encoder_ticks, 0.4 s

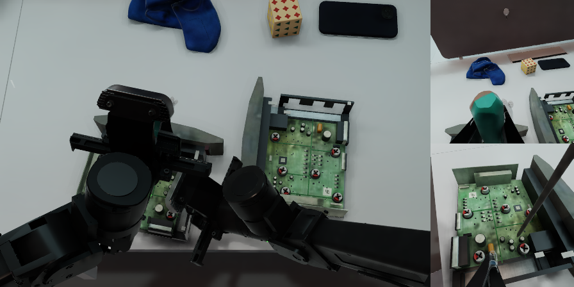R joints 54 95 40 23 -9 -11, 229 70 64, 33 77 -55, 92 -39 1, 0. L joints -57 63 51 -7 -42 -10, 292 85 270, 93 -21 -31, -23 -97 -2, 20. Camera 11 -2 847, 38 2 -93, 0 -100 -2
2664,3129,2505,2305,1947,1928,0,1403,2763,2626,1965,1565,1932,20

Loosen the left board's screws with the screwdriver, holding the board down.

2663,3134,2503,2282,1954,1930,0,1549,2705,2596,1992,1940,2058,0
